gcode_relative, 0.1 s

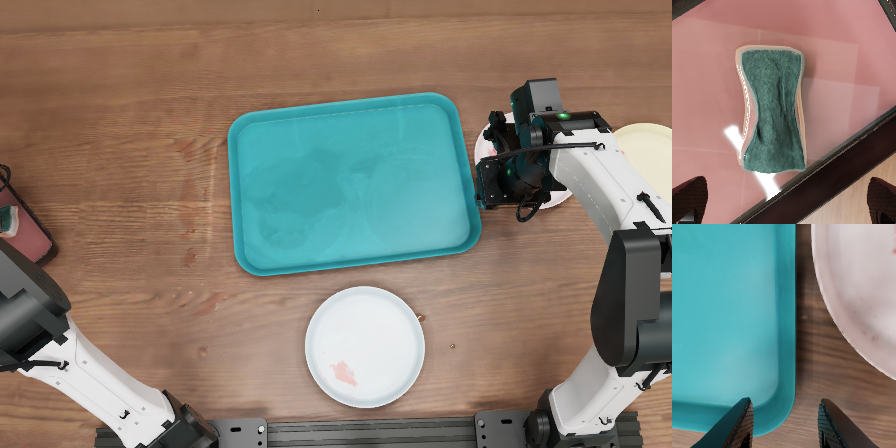R 353 -201 74, 5 19 -98, 7 -98 -19, 32. L 363 592 95, 10 35 -93, 98 13 15, 75. Camera 25 33 923, 33 1 -94, -3 -100 -2

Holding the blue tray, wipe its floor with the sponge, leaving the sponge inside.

T1 G91 G1 X0.0 Y0.1 Z-1.3 A0.0 B0.0 C0.0 S31.8
T2 G91 G1 X0.6 Y1.3 Z-1.5 A0.2 B-0.2 C0.0 S76.2
